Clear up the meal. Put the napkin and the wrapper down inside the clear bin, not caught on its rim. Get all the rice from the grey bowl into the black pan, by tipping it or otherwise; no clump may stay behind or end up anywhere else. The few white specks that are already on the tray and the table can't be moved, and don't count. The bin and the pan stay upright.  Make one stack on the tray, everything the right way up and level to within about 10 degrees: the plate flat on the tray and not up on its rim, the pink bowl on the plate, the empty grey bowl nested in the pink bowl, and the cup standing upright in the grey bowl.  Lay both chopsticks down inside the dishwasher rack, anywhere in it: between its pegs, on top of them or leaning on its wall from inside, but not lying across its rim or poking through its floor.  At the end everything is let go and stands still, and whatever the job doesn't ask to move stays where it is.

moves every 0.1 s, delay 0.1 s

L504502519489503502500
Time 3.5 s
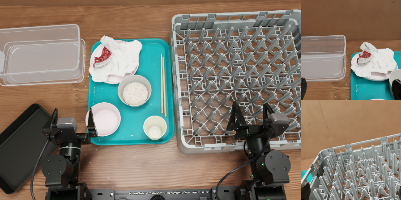C570 R569678311496507600597523502093 L441681308495510599600508504093

L508505538478507504500
L514507559463512508490
L520499571461516510490
L524491581460520510489
L524491584460521510493
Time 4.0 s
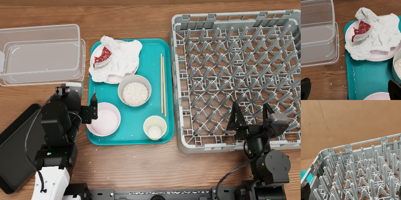C570 R569678311496507600597523502093 L444690330503566575598512486081

L524488586463521510490
L524490587464521509493
L521499576469519507493
L517508568475516506500
L512518545484511504500
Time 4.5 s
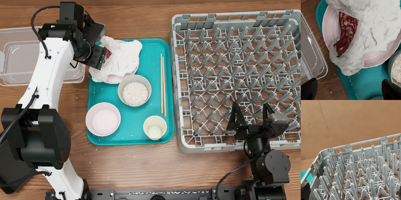C570 R569678311496507600597523502093 L452692359506598517591501458068

L508524533492508503500
L505515515497505502500
L504505509500503501500
L504498506502503501500
L504497505502502501500
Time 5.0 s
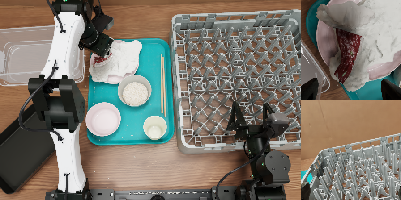C570 R569678311496507600597523502093 L453698367505599509589499454068

L504500503
L504500503
L504501502
L502501501
L500502501
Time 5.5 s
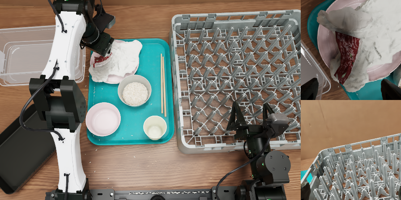C570 R569678311496507600597523502093 L454698367505599510588500452068

hold
hold
hold
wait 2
L499512501
L498525501
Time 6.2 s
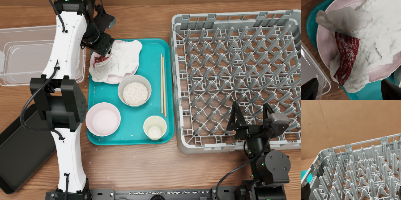C570 R569678311496507600597523502093 L454698368505599511588501452068

L497540496
L497543491496500500500
L497535492497500500500
L497529491497500500500
L497519492497500500494
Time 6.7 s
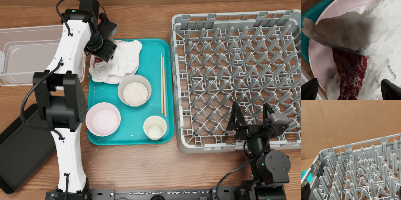C570 R569678311496507600597523502093 L454713370505599513587502451068

L497512491497499500494
L497508493497499500488
L496507493497499500488
L497506493497499500488
L497506493497499500488
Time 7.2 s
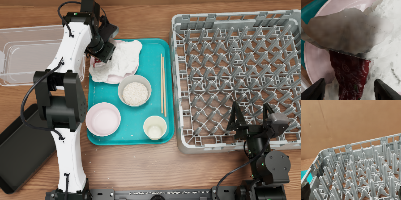C570 R569678311496507600597523502093 L454714370505599512587502451050

L497506493497499500488
L498505495498499500488
L499502497499500500488
L499501498499500500488
L499500499500500500488
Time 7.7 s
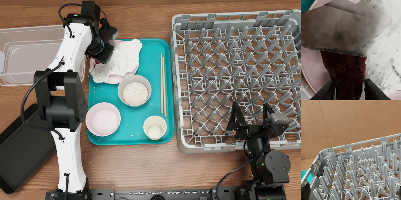C570 R569678311496507600597523502093 L454716368505599510587501451030

L500500499500500500488
L500500499500500500494
L500499500500500500494
L499499500500500500494
L500486500500500500504
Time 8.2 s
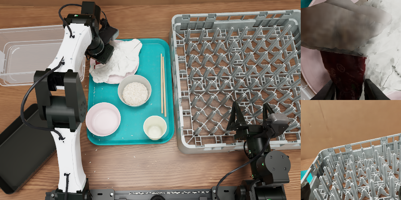C570 R569678311496507600597523502093 L454716368505599510587501451030

L500472500
L498449504504497499500
L496431512510494499500
L490419514514487497500
L484410515518479496500
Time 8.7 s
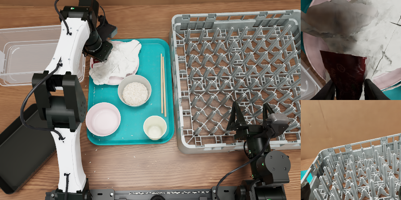C570 R569678311496507600597523502093 L453707365504600504588498453030

L476415514519468495500
L471425513519459494500
L465445510514450492500
L461461508510444491500
L458470508509440490500
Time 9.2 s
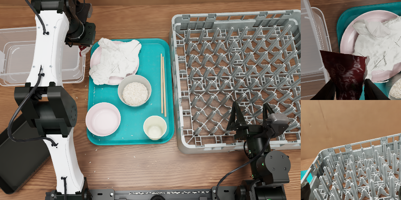C570 R569678311496507600597523502093 L443687368504598519600498493030

L457474508510438490500
L457479509511437491500
L456482509512437492500
L456487506512436492500
L455492504512436492500
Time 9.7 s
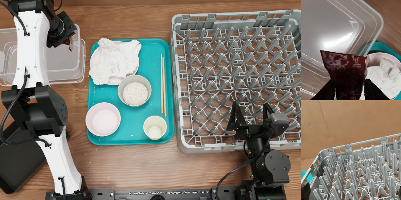C570 R569678311496507600597523502093 L426686370496596526577487563030

L456496502511438492500
L457497502511439493500
L463509502508448495500
L470522504505457496500
L480543503498471496500
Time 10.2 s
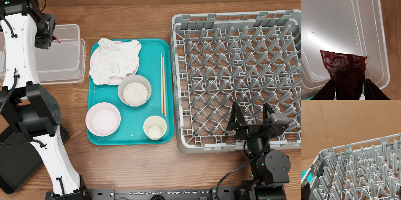C570 R569678311496507600597523502093 L412688371484594528517474595030

L487558501492481496500
L492564500489489497500
L494563501489493498500
L494548503493495499500
L494532506497496500500
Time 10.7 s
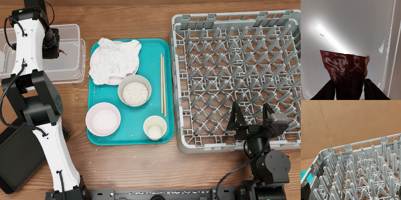C570 R569678311496507600597523502093 L410716369486599508497491600030

L493511508501497501500
L493498510503498502500
L493492510504498502500
L493493509504498502500
L494495506503498502500
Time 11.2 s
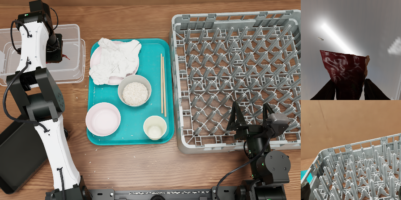C570 R569678311496507600597523502093 L409720370486599507497493600030

L494496506503498502500
L494496506502498502500
L496497504
L498499501
L500501498
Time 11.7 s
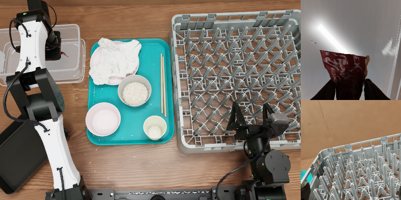C570 R569678311496507600597523502093 L408718372484598510495489599030

L500501498
L501501498
L500501499
L501501500
hold
L500500500500500500522
L500500500500500500522
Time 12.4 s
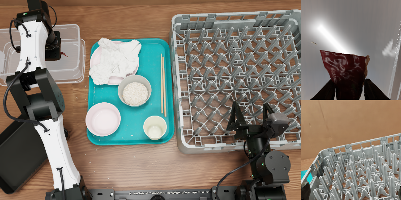C570 R569678311496507600597523502093 L408718372484598509495490599034

L500487500502500500513
L500474500504500501500
L500451501509500502500
L500429502515500504500
L504405503520501505500
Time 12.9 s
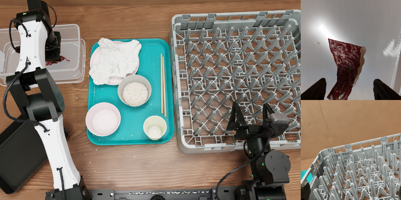C570 R569678311496507600597523502093 L408716371484598509495490599051

L506392504524502507500
L519405505521506506500
L531424504515509504500
L554456508508516502508
L569475512504521501508
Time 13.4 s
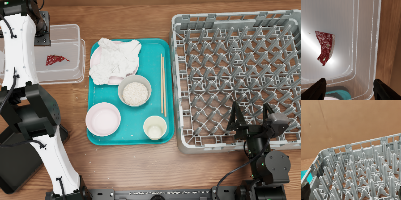C570 R569678311496507600597523502093 L411685373479592532499467594053

L580486514503526500510
L584491515503528500506
L584497516503528499508
L584504517504528499505
L573515515501525499506
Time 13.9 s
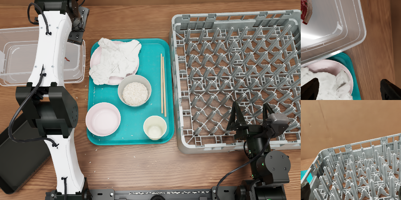C570 R569678311496507600597523502093 L441685379488592538527466590067

L561526511497522499500
L541533507493516499500
L527532504492511499500
L517517502496507499500
L513504503500506498500
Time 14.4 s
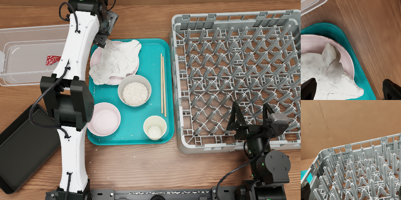C570 R569678311496507600597523502093 L458698382494595532544474586071

L513494502502505498500
L513493502502505498500
L513493502502505498500
L513493502502505498500
L511494501502505498500
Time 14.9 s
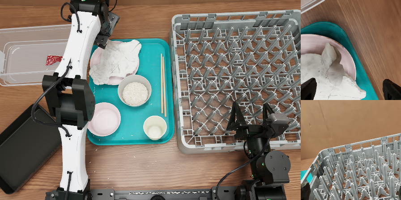C570 R569678311496507600597523502093 L459698382495595532546473585071

L507495501501503498500
L502496500
L500495500
L499497499
L499498500
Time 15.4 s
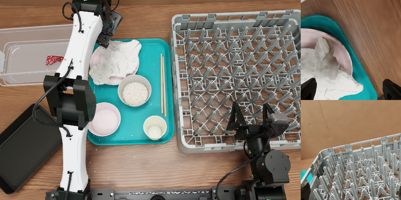C570 R569678311496507600597523502093 L461697382498594533548472583071

hold
hold
hold
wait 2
L496513497496496500500
L494526493493493499500
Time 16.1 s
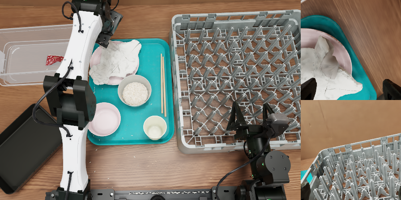C570 R569678311496507600597523502093 L461696382498594533548472583071

L493541493491491498500
L493555491489490498500
L494557491490492498500
L493552492491493499500
L494535493494495499494
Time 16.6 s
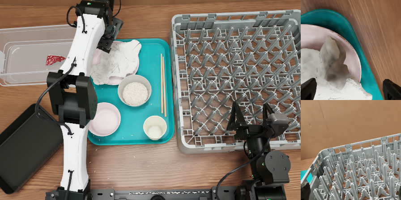C570 R569678311496507600597523502093 L461707381498596527543477587071

L494524494495496500494
L494519494496496500488
L494517495496497500488
L494517495496497500488
L494517495496497500488
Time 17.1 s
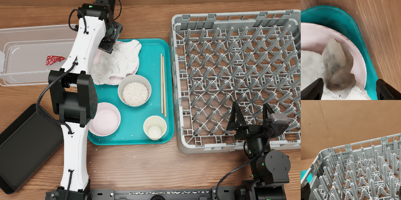C570 R569678311496507600597523502093 L461710381498597525541478588055

L495516495496497500488
L497512496497498500488
L499506498499499500488
L500501500500500500488
L500499500500500500488
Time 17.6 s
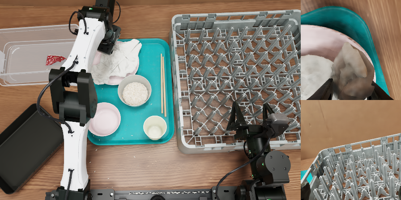C570 R569678311496507600597523502093 L460714379497598522539481590032

L500499500500500500488
L500499500500500500488
L500499500500500500488
L500499500500500500490
L500499501500500500494
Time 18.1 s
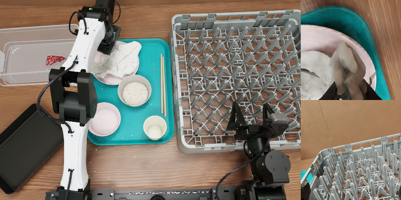C570 R569678311496507600597523502093 L460714379497598522539481590019

L500499501501500500494
L500498501501500500494
L500499501501500500504
L500485501503500500500
L500471501504500500500
L500447501509500499500
L500423503514500499500
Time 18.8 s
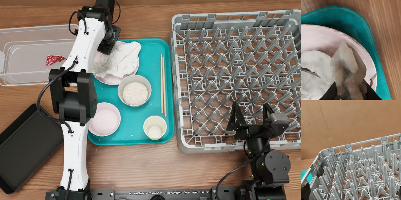C570 R569678311496507600597523502093 L460713378497598521539482590018

L500399504521500498500
L499385504525500498504
L497382502528501498500
L495387500528501499500
L486401495525502502504
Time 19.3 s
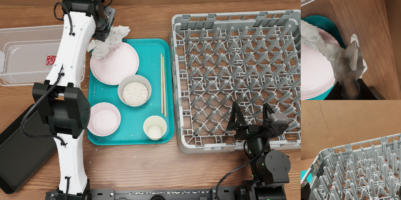C570 R569678311496507600597523502093 L460682381500590544538459583013

L478413492522502505500
L460434488514505512500
L446449485508506517500
L430469482500508523504
L422478481497511527500
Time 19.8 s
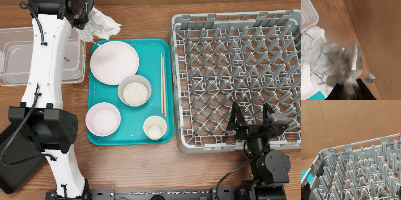C570 R569678311496507600597523502093 L447660379496581559542448574011

L421484481494513527500
L422491480492515527500
L432503484490516523500
L440516488487516520500
L456538493483514514500
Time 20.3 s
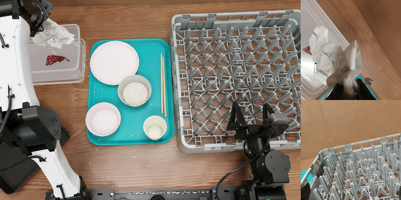C570 R569678311496507600597523502093 L414662372481584551561470573011

L469555499481513509500
L482562505483510504500
L489562508486507501500
L490557513490505501500
L489554517494504501500
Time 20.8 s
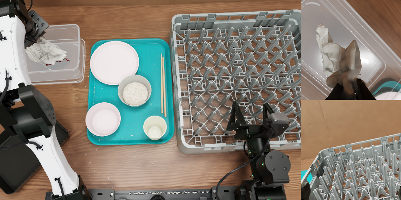C570 R569678311496507600597523502093 L403687372481593531569490571011

L488546518498503502500
L488540516499502502500
L492532510
L494530505
L497518502
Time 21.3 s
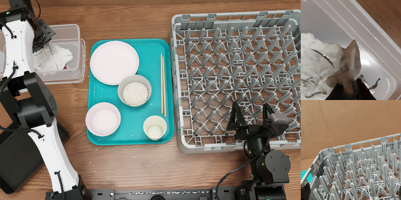C570 R569678311496507600597523502093 L400708379482594529570492571011

L498510499
L498505498
L498504498
L499504498
L499504498
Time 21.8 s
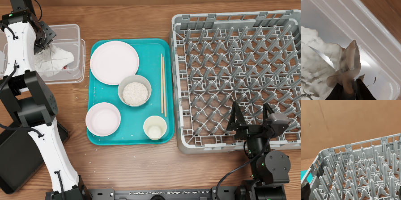C570 R569678311496507600597523502093 L399709379482594529570492571011

L499504498
L499503498
L499503498
L499502498
L499502498
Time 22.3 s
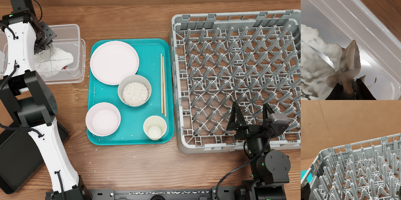C570 R569678311496507600597523502093 L399710379482594528572493569011

L499501499
hold
hold
hold
hold
